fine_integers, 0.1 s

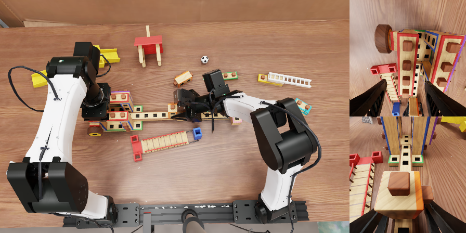R 341 32 55, -1 87 -49, 100 1 0, 43. L 302 248 171, 0 0 -100, 100 1 0, 53. Camera 27 32 872, 34 0 -94, -2 -100 -1
34127,3179,5467,-15665,-15868,-9192,4257,30167,24753,17064,22105,22322,-52,5338

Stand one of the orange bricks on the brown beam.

33820,1785,1958,-17021,-16029,-8352,0,30176,24752,17071,22123,22294,-42,5300
